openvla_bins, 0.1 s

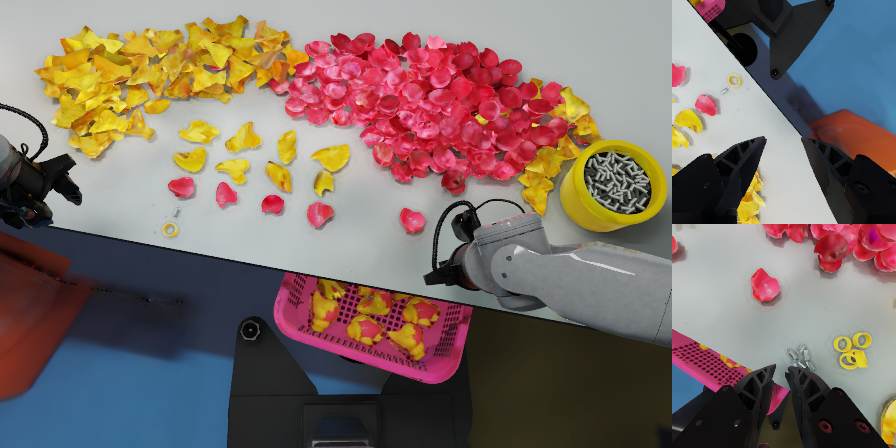R 202 81 805, -4 13 99, 96 -26 8, 18. L -445 -23 773, 1 32 95, -77 60 -20, 43. Camera 853, -1 -32 -95

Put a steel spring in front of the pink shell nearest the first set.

133 130 127 130 130 135 54 128 128 128 128 128 128 139
